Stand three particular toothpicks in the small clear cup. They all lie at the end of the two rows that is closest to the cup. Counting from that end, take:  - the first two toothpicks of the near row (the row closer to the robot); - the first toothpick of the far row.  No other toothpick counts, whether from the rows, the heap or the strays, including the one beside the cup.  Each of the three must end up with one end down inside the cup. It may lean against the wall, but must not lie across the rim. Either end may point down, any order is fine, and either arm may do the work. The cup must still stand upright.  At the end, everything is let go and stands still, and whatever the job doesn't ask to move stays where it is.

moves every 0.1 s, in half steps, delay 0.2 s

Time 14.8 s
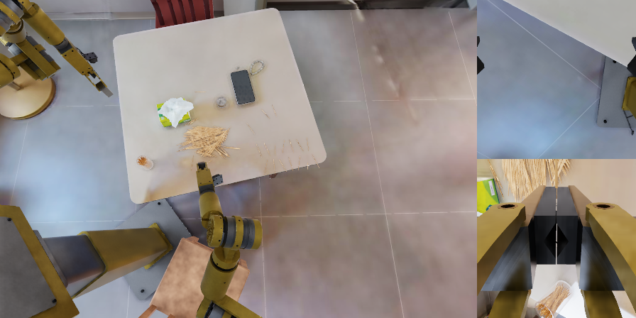C575 R467707300480581554506556418000e482676198 L376707375502600499564498423090e331661388

R374480507479552552500
R377484504477550551500e427498511
R396488502482538542500e456502501
R424496499486528530500
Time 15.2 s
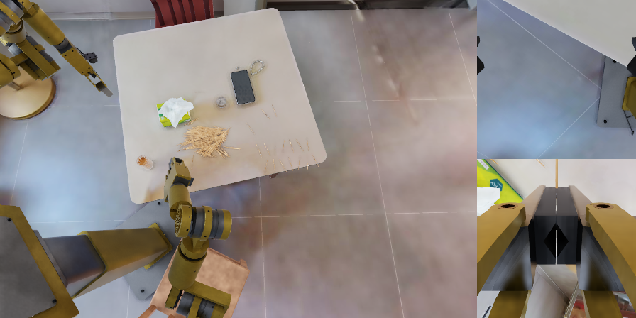C575 R442703302470580552452534419000e463675206 L376707375502600499564498423090e331661388

R450500499491520521500
R464500497496512515500e502508491
R484500498498506506500e518506494
R502504497
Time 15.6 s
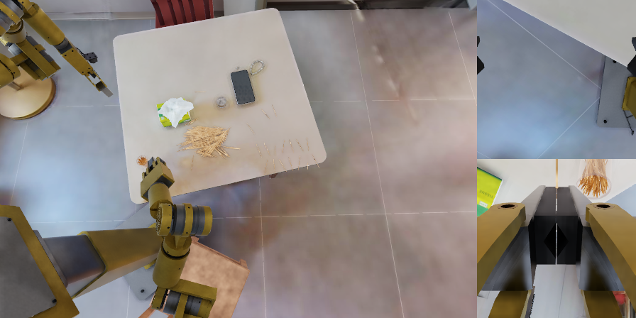C575 R427701302463578551431514429000e455675206 L376707375502600499564498423090e331661388

hold
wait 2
R492500504
R482500506
R461500510e512496502
